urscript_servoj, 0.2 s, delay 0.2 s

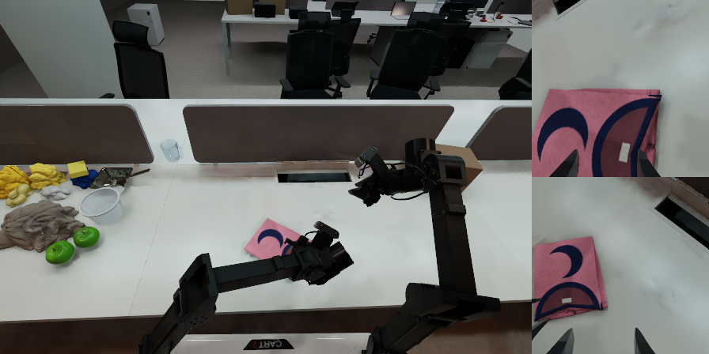R joints -9 93 120 -86 -35 -45, 357 -252 349, 47 50 -73, 72 -69 -1, 38. L joints -71 123 107 -43 -48 -25, 288 -134 155, 78 -8 -63, -36 -87 -33, 36. Camera -98 27 856, 70 -3 -71, -2 -100 3
servoj([-0.1517, 1.6210, 2.0933, -1.4968, -0.6141, -0.7791]) # right
rq_move(147) # right
servoj([-1.2426, 2.1510, 1.8685, -0.7467, -0.8325, -0.4421]) # left
rq_move(151) # left

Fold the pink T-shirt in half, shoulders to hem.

rq_move(146) # right
servoj([-1.2563, 1.8929, 1.5850, -0.7510, -0.7387, -0.6835]) # left
rq_move(147) # left
